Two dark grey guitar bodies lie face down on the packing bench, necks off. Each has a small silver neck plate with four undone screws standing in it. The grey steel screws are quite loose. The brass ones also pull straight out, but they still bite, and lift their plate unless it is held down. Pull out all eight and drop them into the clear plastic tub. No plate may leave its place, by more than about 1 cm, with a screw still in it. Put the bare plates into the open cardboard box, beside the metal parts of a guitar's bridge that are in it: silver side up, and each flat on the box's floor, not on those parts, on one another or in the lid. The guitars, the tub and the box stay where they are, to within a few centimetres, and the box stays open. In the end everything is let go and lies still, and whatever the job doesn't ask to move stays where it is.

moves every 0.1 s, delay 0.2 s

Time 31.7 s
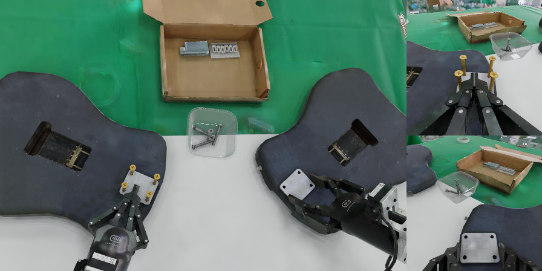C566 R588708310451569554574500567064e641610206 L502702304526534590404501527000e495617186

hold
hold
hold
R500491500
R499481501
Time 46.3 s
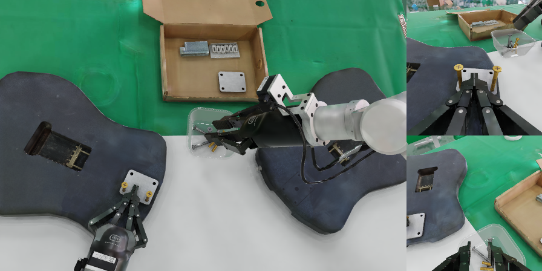C566 R538697333444580522547509588029e627610264 L501705304526534591404501527000e492619190

R449483446505491499500
R447492443502494501500
R449498444
R464511457
R477521471
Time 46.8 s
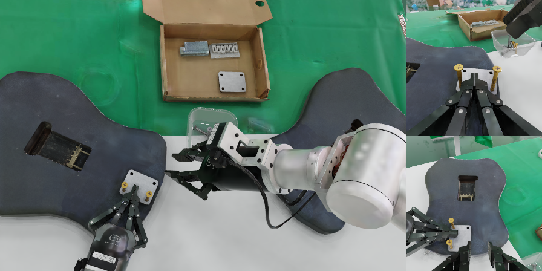C566 R518690312444580522536499593029e624615258 L501705304526534591404501527000e492619190

R494525488
R499520493e493505491
R501510498500500499479e496503494
R500503498499501499479
R500500499500500500485
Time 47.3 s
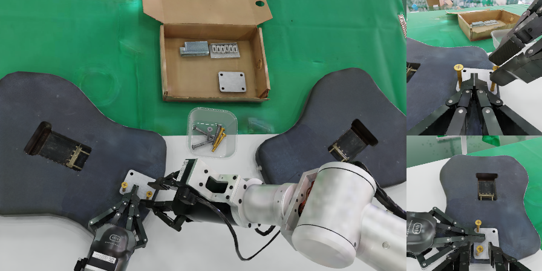C566 R508698300443579521535500594026e617620250 L501705304526534591404501527000e492619190

hold
hold
hold
hold
R500496500
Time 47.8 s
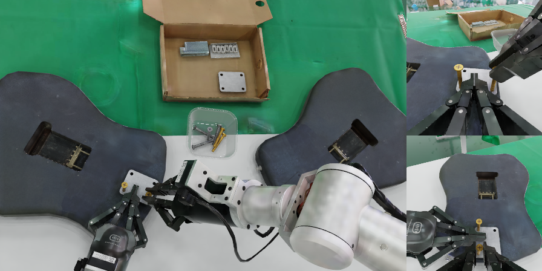C566 R508698299443580521535500594011e617621250 L501705304526534591404501527000e492619190

R500492500
R500479501
R501468503
R513471518499503501495
R526481531497505502490
R542495547497506501490
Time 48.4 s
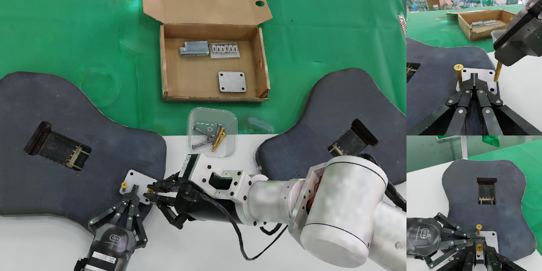C566 R509690300443580520535501594011e619619252 L501705304526534591404501527000e492619190

R549504555497507501490
R555509559496509500490
R554508558495509500490e511487515
R548517552496508501490e502492512
R541528544497508501490
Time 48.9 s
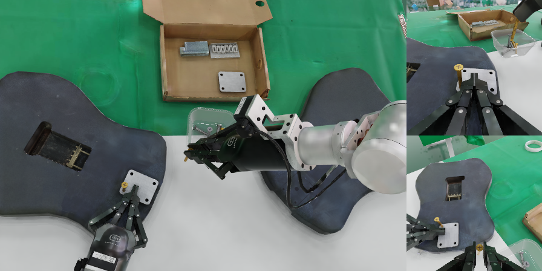C566 R528688322443580519544510589011e628613260 L501705304526534591404501527000e492619190

R527534524497505500490
R509530509498503500490
R501517501
R500506499
hold
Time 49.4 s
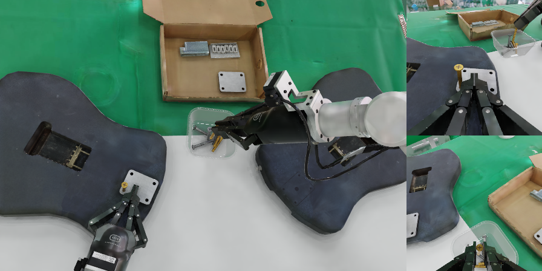C566 R542701337444580521551514585011e626611264 L501705304526534591404501527000e492619190

hold
hold
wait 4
R500499500500500500520
R500498500500500500520
R492493495502498499516
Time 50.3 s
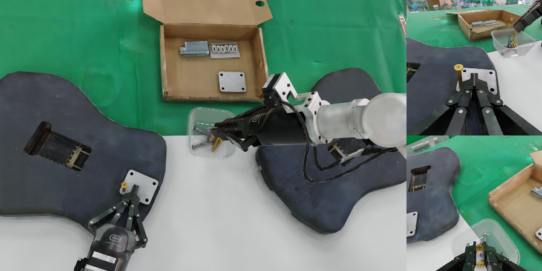C566 R542702337444580521551514585011e625611264 L501705304526534591404501527000e492619190

R485489490503495499505
R470483479505491498500
R463479473507490497500
R449477464507489498500
R446481461505491499500
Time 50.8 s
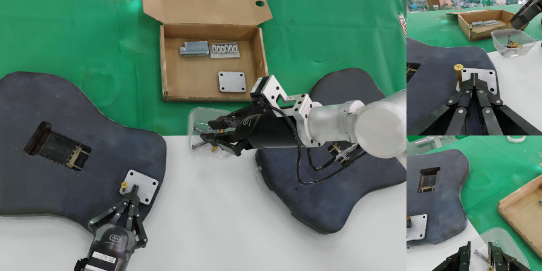C566 R536698334445580522547509588029e625612263 L501705304526534591404501527000e492619190

R442487459503493500500
R443494460501496500500
R444499459
R447501460
R464512471
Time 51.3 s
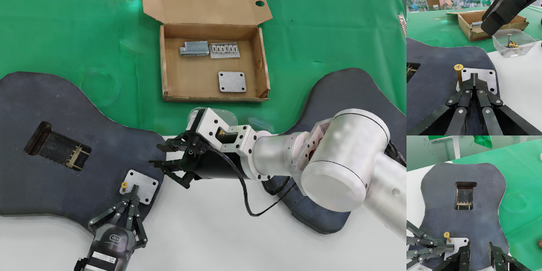C566 R508690315444580522536500593029e614617259 L501705304526534591404501527000e492619190

R480522481
R497526492
R499520495
R501510498500500499479
R501503497500500500479
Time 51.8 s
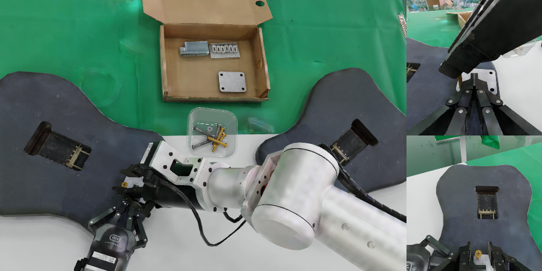C566 R495696305443579521535500594029e604620255 L501705304526534591404501527000e492619190

R499500497500500500485e504498505 Le493499500
Re503497506 Le493499500
hold
hold
R501501499500500500505
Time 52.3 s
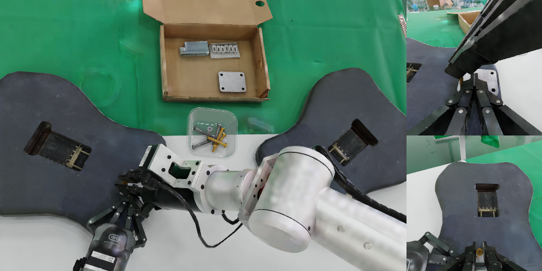C566 R495698304444580521535500594012e604620256 L501705305526534591404500527000e491619190

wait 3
R501500500
R500500502
R500496502
R500493502
R500480502500500500490e505495510
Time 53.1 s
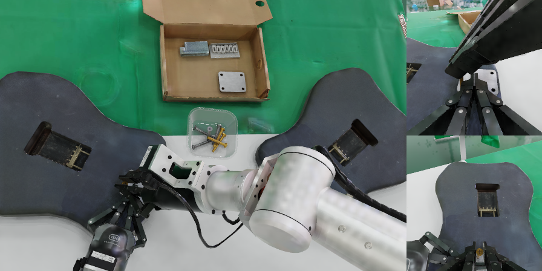C566 R495698304444580521535500594012e605620256 L501705305526534591404500527000e491619190

R500470503e506493513
R512471514500501501490 L499501500
R524477521499502502490 L499501501
R543490534499505501490
R550499539498506501490
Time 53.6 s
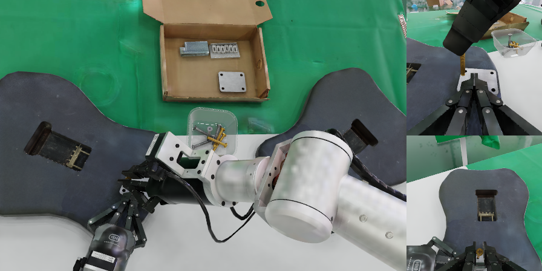C566 R498688306443580519536503593011e609617260 L501705305526534591404500527000e491619190

R557504542497507501490
R557505544497507501490
R558506544497507501490
R558506543497508501490
R551518538498507500490
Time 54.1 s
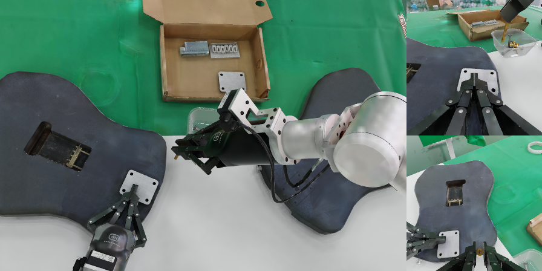C566 R523688323442580519544511589011e624612264 L501705305526534591404500527000e490619190

R541528531498506500490
R524530516498504500490
R510526508
R500514502
R501505501
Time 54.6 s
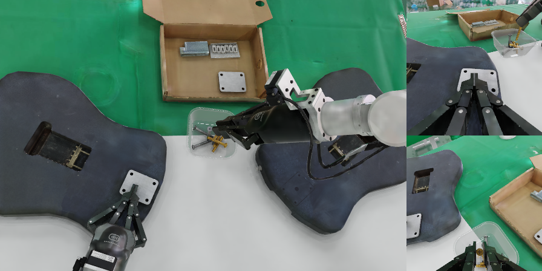C566 R541699336443580520550514585011e628609265 L501705305526534591404500527000e490619190

R499499503
R498499502
R499499502
R499499502
R499499502
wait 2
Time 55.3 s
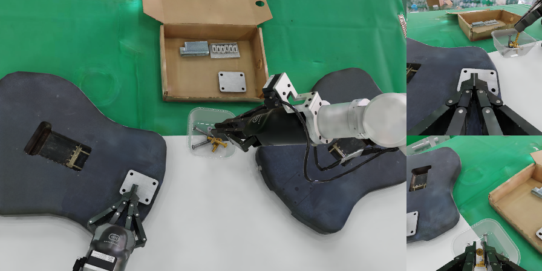C566 R542702337443580520551515585011e627610265 L501705305526534591404500527000e490619190

hold
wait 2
R500499500500500500519 L499497500500500500514
R500498500500500500519 L499492500500500500509
R507490499500500500516 L499488500499500501523
R514482497500500500506 L502484502498501501518
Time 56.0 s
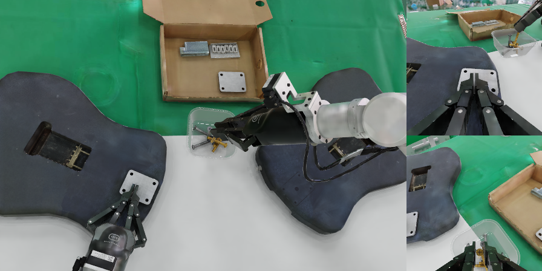C566 R541702337443580521551514585019e628609265 L501705304526534590404501527005e490618189

R530472495502501500500 L504486504497502501528
R541466491503502500500 L505490504495503502520
R554472489505504499500 L507493503493503503533
R559479487507505500500 L509493503492504503525
R561487485508506500500 L511493503492504502531
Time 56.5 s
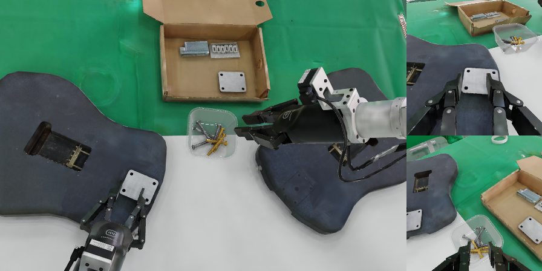C566 R555689336444579525553511584029e641605259 L499703304525545586404500528042e485613182

R561490485508506499500 L511494503493504502520
R545494486505505499500 L513495501496504501518
R532497489503504499500 L512495502497504500510
R514498493 L509496501498502499506
R506501496 L508495502
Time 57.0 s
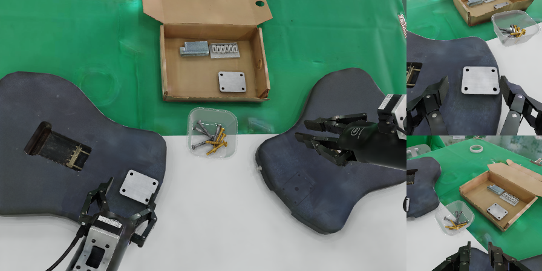C566 R582682332447574541562501579029e660595240 L500703305526557578405499532081e470608182

L509497500
L508497500
L507497500
L504498501
L503498501
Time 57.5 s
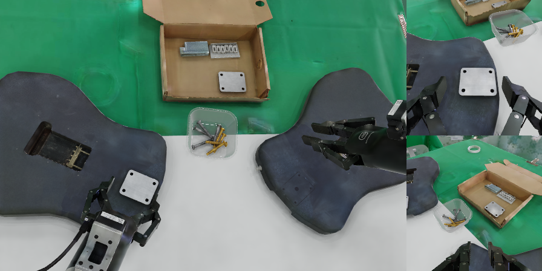C566 R585682331447574542562500578029e661593238 L501703305527558577406499533084e467607184

L502499500
hold
hold
hold
hold
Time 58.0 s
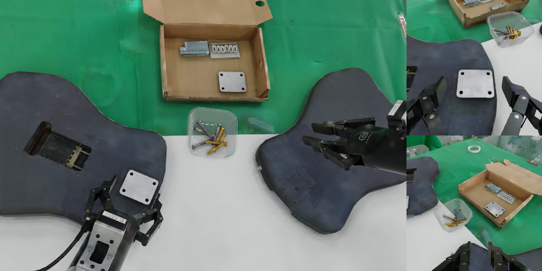C566 R585682330447574542562500578029e662593238 L502702305527558577406500534084e467607184

L500509500
L501517500
L500515500500500499488
L498509501501500500488
L497503502501500501470
L499500501500500500476
L499499501500500500484
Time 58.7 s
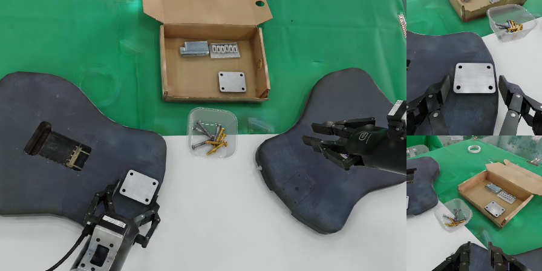C566 R585682330447574542562500578029e662593238 L503708305528557577406500534071e471610185

L501499501500500500487
L501499501500500500487
L501499501500500500487
hold
hold
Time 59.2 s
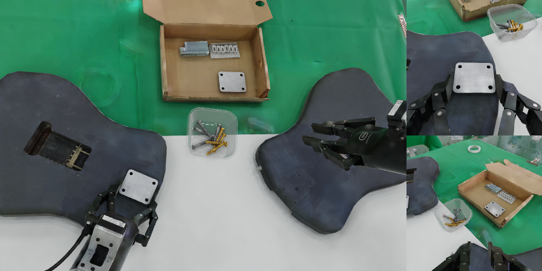C566 R585682330447574542562500578029e662593238 L502708305528557577406500534065e471610185

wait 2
L500490501
L499480502500501500490
L498480512499508501490
L496485521497514502490
L490488537497520504490
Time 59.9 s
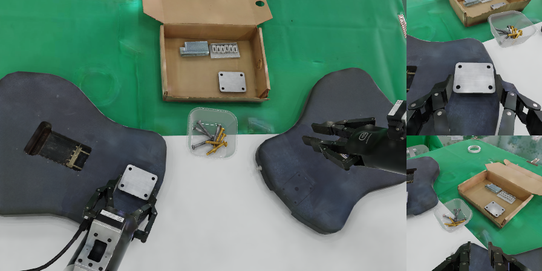C566 R585682330447574542562500578029e662593238 L502703306529558576407501536065e465607188

L491493543496523505490
L493496555495519506490
L500496563495515506490
L517494565496502505490
L528495562496489504490
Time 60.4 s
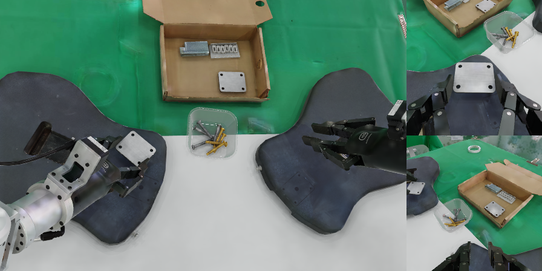C566 R585682330447574542562500578029e662593238 L500700325548566557422502563065e442595223

L544497548497488499490
L529497532499488503490e525528507
L517496519500492504490e518529491
L520499524499485504490e533546485
L513498532499480504490e539548486
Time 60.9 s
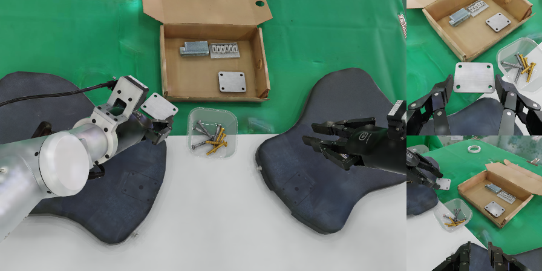C566 R585682330447574542562500578029e662593238 L511699345542571557418504556065e448594247

L520497549499471505490e568561493
L526497563498462505490e598564505
L533497570498457504490e622555519
L535500572497453503490e638534534
L529516556496461502490e624512537
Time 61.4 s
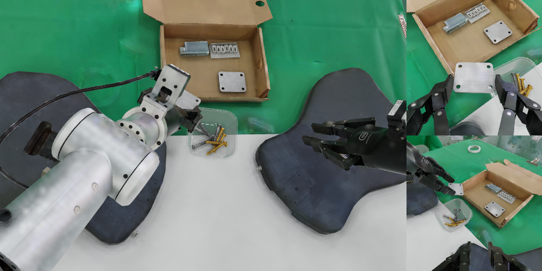C566 R585682330447574542562500578029e662593238 L524700354530575560410502543065e465607248

L527529538496473501490e603490539
L519536514496489500490e560482529
L498535503497497501490
L491523500
L498511499
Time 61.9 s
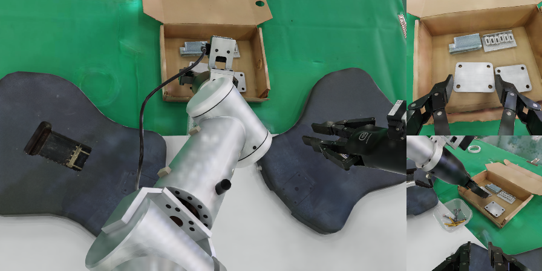C566 R585682330447574542562500578029e662593238 L534710375503577564400501503065e506611262

L499504500
hold
hold
hold
hold
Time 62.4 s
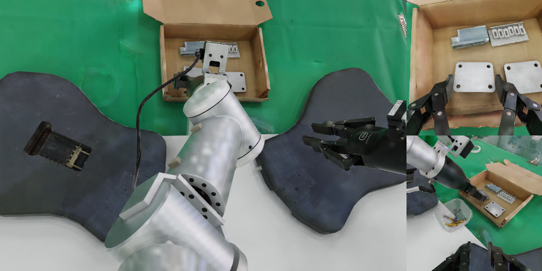C566 R585682330447574542562500578029e662593238 L533715375502578563400500503065e510608265

hold
L501500499500500500514
L501500499500500500509
L500501499500500500506
L498502498
L499502499
hold
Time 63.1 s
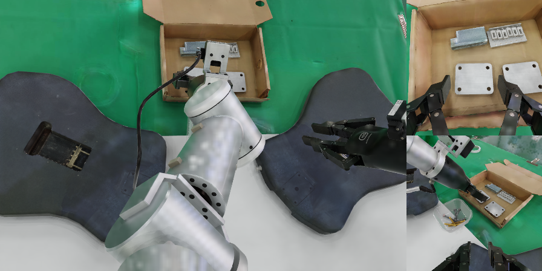C566 R585682330447574542562500578029e662593238 L533714375502577563400500503073e509608265

L501488498
L501475497
L497464489501501499500
L493456484501503499500
L473462475501506499500e438511474
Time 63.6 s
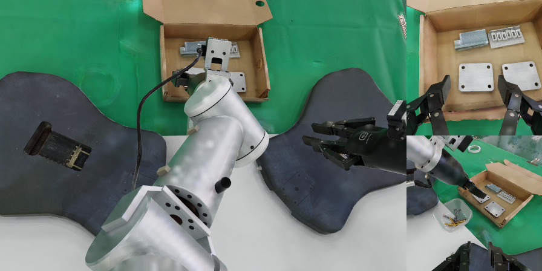C566 R585682330447574542562500578029e662593238 L532708373501578563400499503073e502611261

L457470469501509499500e425503468
L445480465501511501500
L450480467502511499500
L460484476502507500500
L471489484501505501500
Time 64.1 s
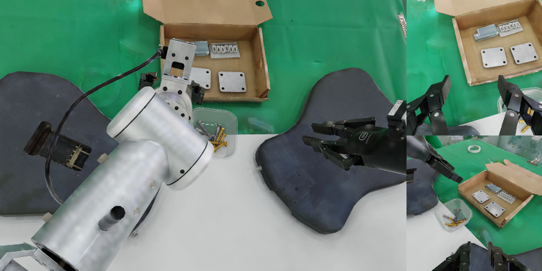C566 R585682330447574542562500578029e662593238 L514693358512577562402500518073e472614246

L491494492501503499500
L494498498e498500495
hold
hold
hold
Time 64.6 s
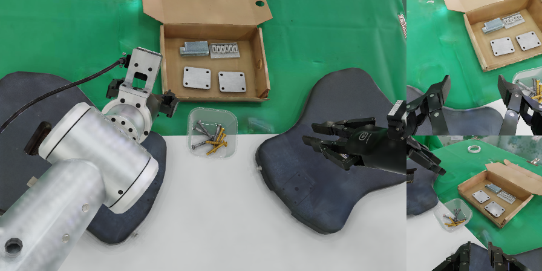C566 R585682330447574542562500578029e662593238 L505689352515576563403500524073e458609238

hold
hold
hold
hold
hold
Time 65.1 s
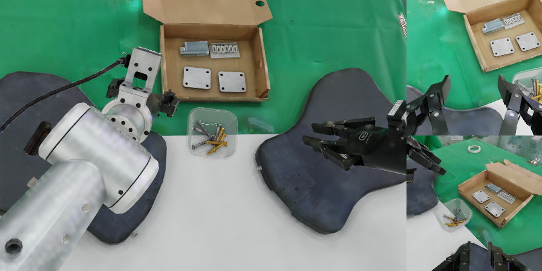C566 R585682330447574542562500578029e662593238 L505689352515576563403500524073e459609238

hold
hold
hold
hold
hold
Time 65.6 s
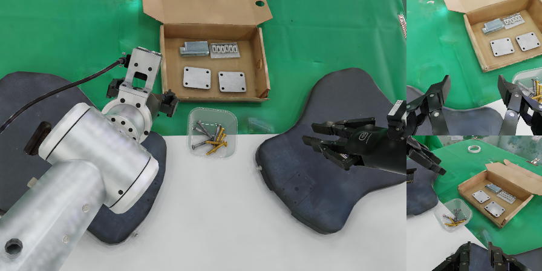C566 R585682330447574542562500578029e662593238 L505689352515576563403500524073e459609238

hold
hold
hold
hold
hold
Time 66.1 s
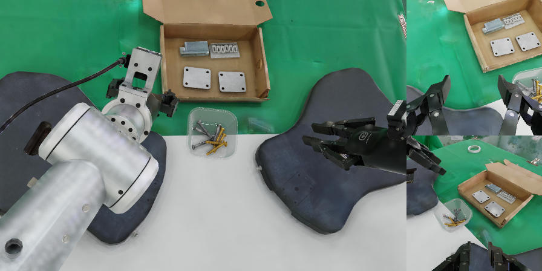C566 R585682330447574542562500578029e662593238 L505689352515576563403500524073e459609238

done
